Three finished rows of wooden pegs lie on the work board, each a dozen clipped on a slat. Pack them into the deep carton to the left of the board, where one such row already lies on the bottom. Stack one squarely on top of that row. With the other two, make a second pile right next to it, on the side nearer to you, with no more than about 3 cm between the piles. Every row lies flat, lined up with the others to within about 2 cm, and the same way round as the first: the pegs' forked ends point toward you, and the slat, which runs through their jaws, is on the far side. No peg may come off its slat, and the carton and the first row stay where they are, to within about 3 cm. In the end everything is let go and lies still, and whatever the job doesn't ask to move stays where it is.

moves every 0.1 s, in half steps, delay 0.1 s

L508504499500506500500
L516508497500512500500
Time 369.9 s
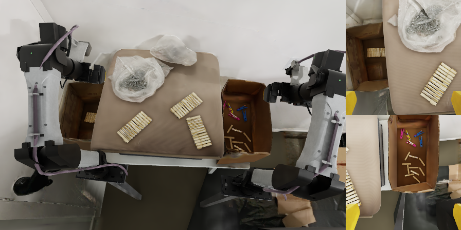C562 R601650346503590544599502489094 L426646367506587550599502486094

L539522493498528500500
L563528489498544500500
L598540482500566500500
L618546477500582500500
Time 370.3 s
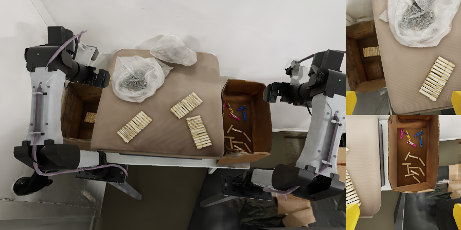C562 R601650346503590544599502489094 L432651366511589545596502473094

L639556469498598500500
L647564467498606500500
L653568466498612500500
L653574466496614502500
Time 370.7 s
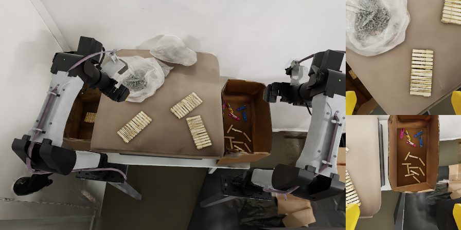C562 R601650346503590544599502489094 L453662362529590533572502431094

L653578464496616502500
L651578462498616502500
L651576462500614502500
L649574462500614502500
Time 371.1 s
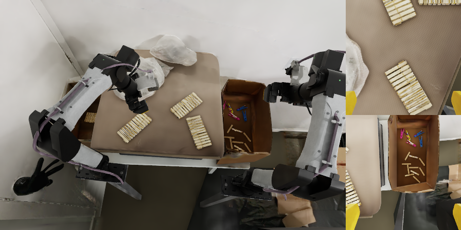C562 R601650346503590544599502489094 L477676357537593508521500402094

L651566466502616498500
L655556472506616494500
L655556472507616492500
L651558468507616492500
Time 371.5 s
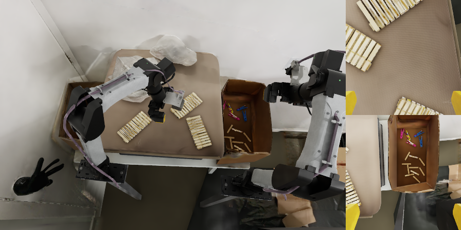C562 R601650346503590544599502489094 L501690352529595485463497407094

L639558471505610492500
L631554472505604490500
L612544479505588490500
L596538481507578491500
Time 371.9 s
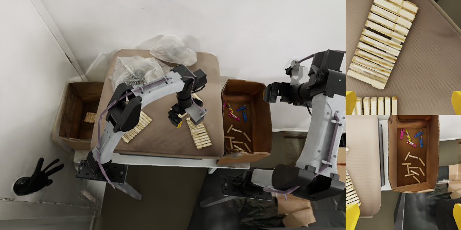C562 R601650346503590544599502489094 L523702347515595472421495439094

L571528488507560491500
L557524492507548491500
L534518497505532492500
L522516498502522494500
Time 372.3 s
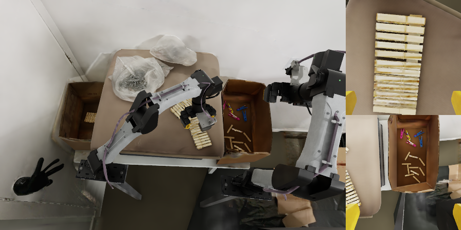C562 R601650346503590544599502489094 L534707345509595471406498465094

L512508495500514496500
L508504495500508496500
L509502493498506498500
L507502492498506498500
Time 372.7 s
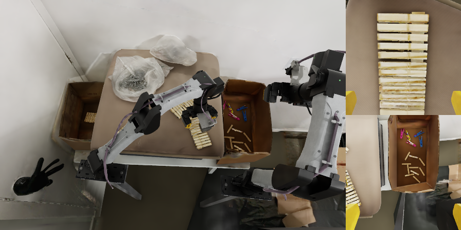C562 R601650346503590544599502489094 L535708346509595471405499469094

L509502493498506498500
L509504493
L507504492
L505502492
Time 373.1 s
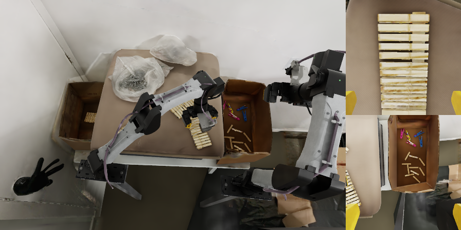C562 R601650346503590544599502489094 L535708346509595471404500471094

L502500496
hold
hold
hold
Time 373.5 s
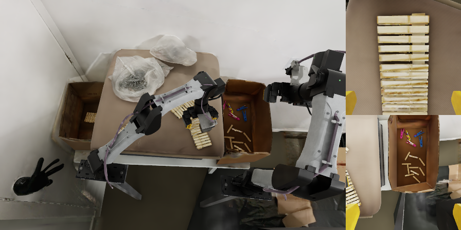C562 R601650346503590544599502489094 L536709345508595471404500472094

L502506494
L503516490
L499540482
L496556474
L496546478
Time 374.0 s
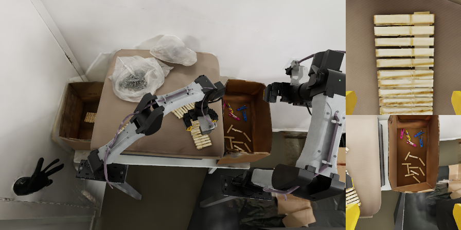C562 R601650346503590544599502489094 L536716344507595470404499473094

L499526488
L502504498504496494500
L500500500502496496500
L496498500
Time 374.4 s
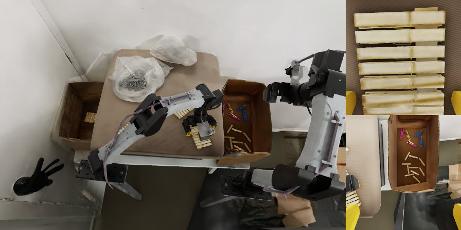C562 R601650346503590544599502489094 L536724342507595469403499474094

L494498500
L494498500
L494498500
L494498500
L494498500
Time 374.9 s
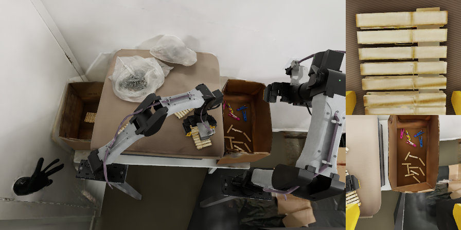C562 R601650346503590544599502489094 L537724342508595469403500474094

L494498500
L494496500
L494498500
L496498502
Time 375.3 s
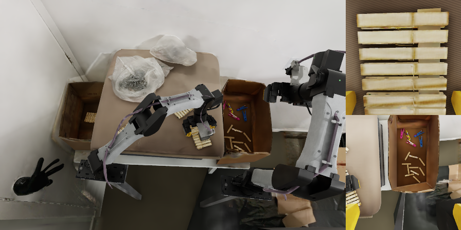C562 R601650346503590544599502489094 L537724342509595469404500473094

L498498502
hold
hold
hold
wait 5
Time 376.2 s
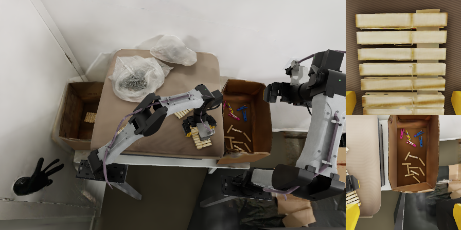C562 R601650346503590544599502489094 L536724342509595470404500472094

L500498502502500500495
L500498502502500500495
L500498502500500500490
L500498500500500500490
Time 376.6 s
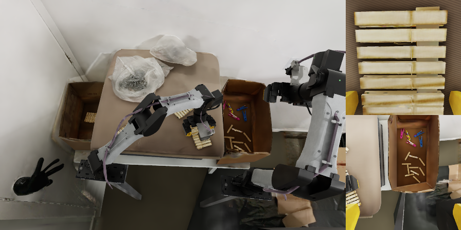C562 R601650346503590544599502489094 L536724342508595471404500472087

L500498500500500498490
L502498498498500498490
L502498498498500498490
L504498498498500498490
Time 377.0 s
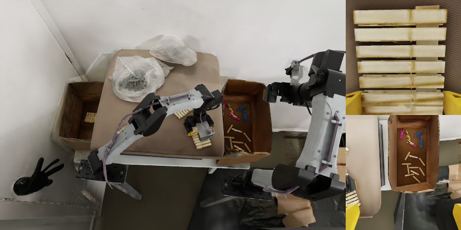C562 R601650346503590544599502489094 L536724342508595471404499472073

L504498498498500498490
L504498500498500498495
L504498500498500498495
L514474505498500498495
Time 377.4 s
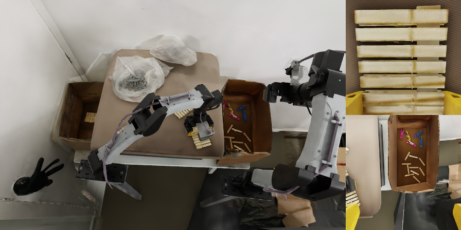C562 R601650346503590544599502489094 L536724342508595471404499472071

L523450510498500498505
L527450512
L519472508
L504492500
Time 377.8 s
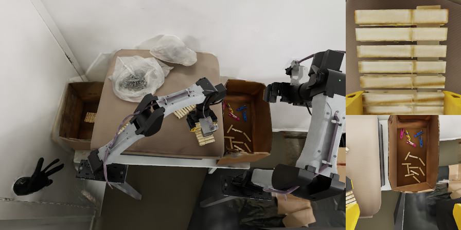C562 R601650346503590544599502489094 L538714343510596472404502472071

L502498500
L504504500
L504510500
L502516500
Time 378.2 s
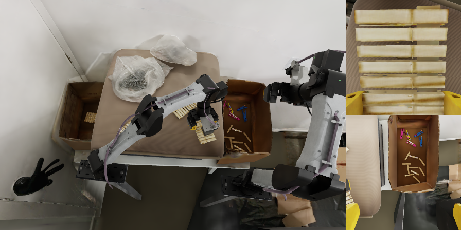C562 R601650346503590544599502489094 L539710343510596472404502472071

L502518498
L502518500
L502518500
L500516498
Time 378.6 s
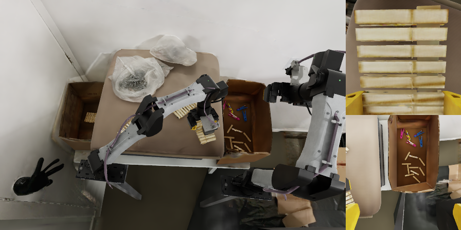C562 R601650346503590544599502489094 L539711344509595472404501472071

L500508498
hold
hold
hold
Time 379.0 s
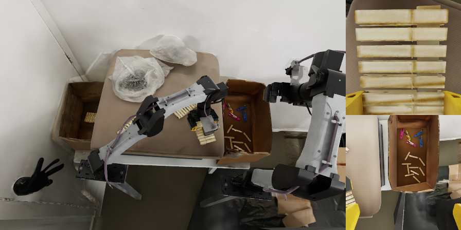C562 R601650346503590544599502489094 L539712343509595470404500472071

hold
L494496502500494500500
L486492503500490500500
L459486505500472502500
L443460510504456498500
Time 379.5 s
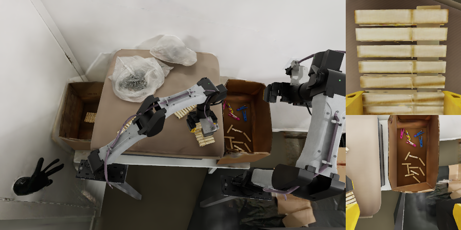C562 R601650346503590544599502489094 L537716342507595469404497471071

L414434521504430494500
L396428526504412494500
L374438526502398498500
L366450522500390502500
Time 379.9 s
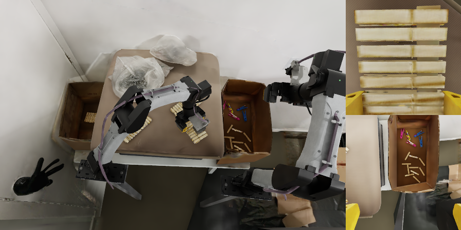C562 R601650346503590544599502489094 L524712345519595476419501441071

L362458521498386504500
L362462523498382504500
L359466527500382504500
L357468529502380504500
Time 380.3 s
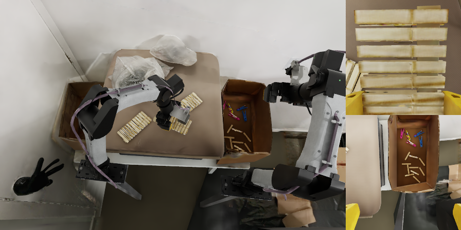C562 R601650346503590544599502489094 L502706349530595488464499407071

L357472531502382504500
L357474533504382504500
L357480539504382504500
L356484541504382506500
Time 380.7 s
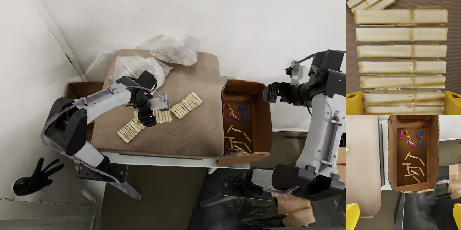C562 R601650346503590544599502489094 L480701353531595505523498403071

L356488547504382506500
L354492547504382506500
L352496549502384506500
L350498548502384506500
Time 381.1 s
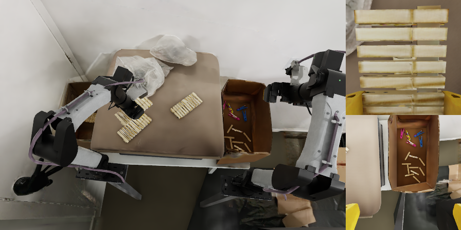C562 R601650346503590544599502489094 L459698361522595521574498433071

L351500553503384508500
L353500559503384508500
L352502567503384508500
L352498577505384508500
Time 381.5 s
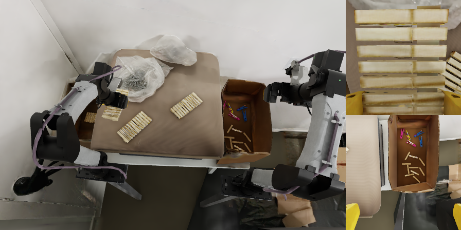C562 R601650346503590544599502489094 L436700370507596526599497486071

L351494579507384511500
L352492577505384510500
L350492574505382512500
L348494568505380512500
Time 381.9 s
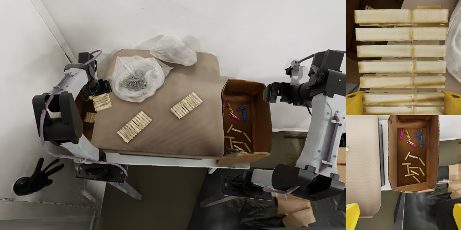C562 R601650346503590544599502489094 L415701383491597524591498542071

L349504562503380512500
L349512558503382514500
L362542547503394514500
L375568534503406516500
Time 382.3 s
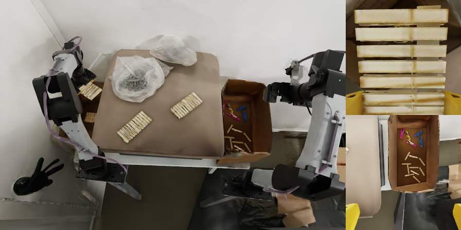C562 R601650346503590544599502489094 L393705395479597513553500585071

L399604512501428514500
L415626503503444514500
L437638485501464514500
L456652466495478512500
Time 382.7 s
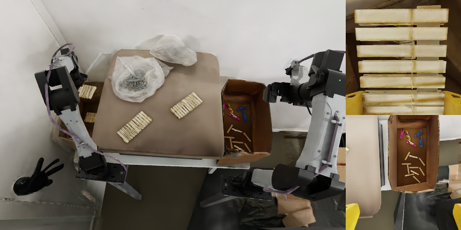C562 R601650346503590544599502489094 L379724402474596508521497598071

L470662451489486509500
L472666448487490509500
L472662448487492509500
L470660447487494509500
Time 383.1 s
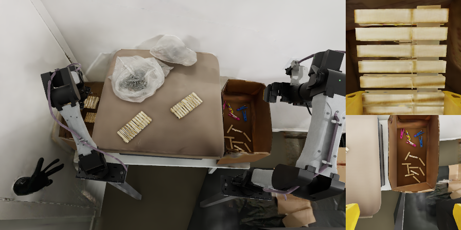C562 R601650346503590544599502489094 L375751400474596507515496599071

L472654448489496509500
L472648450489498509500
L473622458489498509500
L472598472493500509500
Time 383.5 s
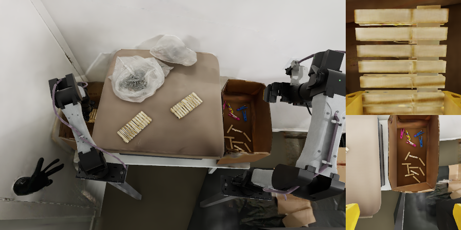C562 R601650346503590544599502489094 L374779393475597504513499599071

L469556492499500512500
L470530500499500514500
L474508500499500512500
L476498498499500512500
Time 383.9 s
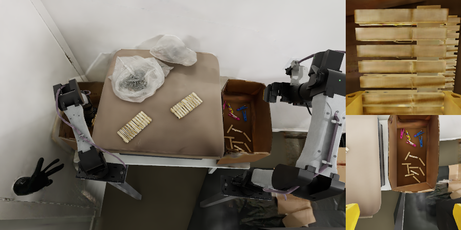C562 R601650346503590544599502489094 L373791391475597503513501599071

L478494496497500512500
L478494494497498512500
L478494494497498512500
L479494492497498512500
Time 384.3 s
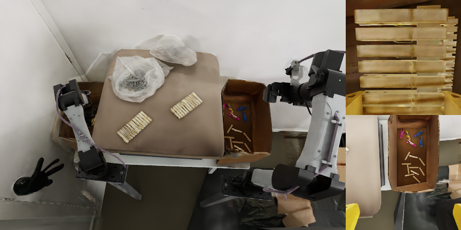C562 R601650346503590544599502489094 L372791392474597503513500599071

L480494494497498510500
L487496493497498508500
L492498495
L496498498
